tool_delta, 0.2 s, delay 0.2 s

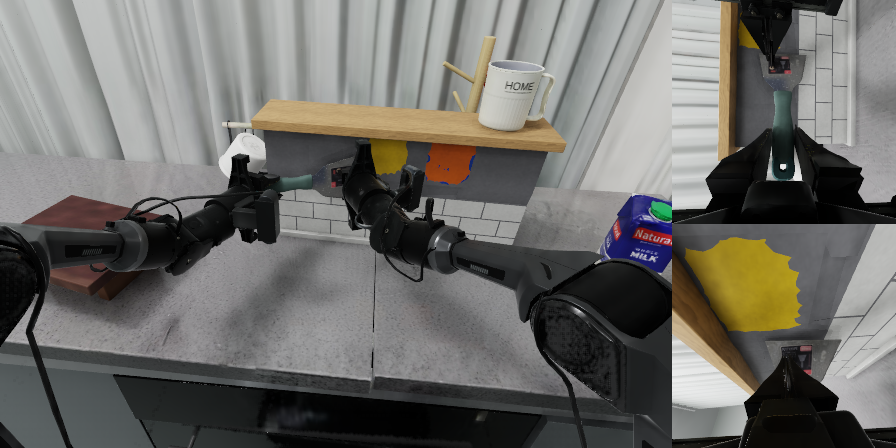R 27 317 617, -31 2 95, -1 100 -3, 0. L -106 335 584, 49 10 87, -1 99 -11, 27. Camera 503, 1 58 82, 100 -2 0

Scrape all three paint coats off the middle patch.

R491494512500499499500 L500475490506500504473
